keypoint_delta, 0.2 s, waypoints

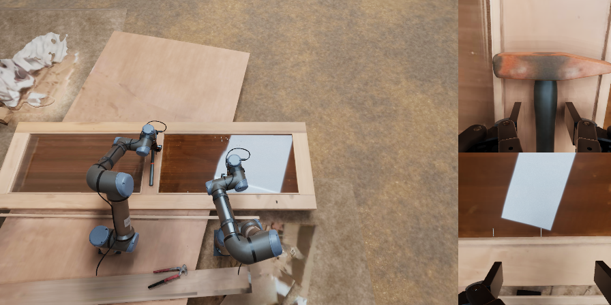R 40 1807 710, 0 100 0, 100 0 0, 87. L -521 1940 982, -12 99 -1, 99 12 5, 44. Camera 1977, 1 89 45, 100 -1 0

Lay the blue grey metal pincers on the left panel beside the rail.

R500500500496500500505500500 L500487500540506502460496498
